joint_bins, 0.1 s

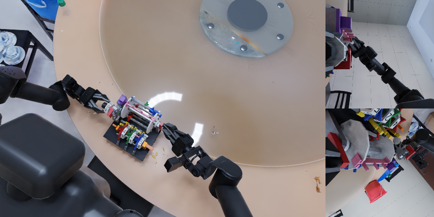R joints 124 -103 -81 -107 7 -36 -10, 322 -147 188, 33 91 -26, 64 -1 77, 17. L joints 144 125 78 -78 78 -70 -64, 268 141 176, 0 -97 26, -100 0 1, 42. Camera 162 -221 1010, 26 16 -95, 52 -85 0

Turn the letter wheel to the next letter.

128 128 128 128 128 128 128 0 128 128 128 128 128 128 128 0
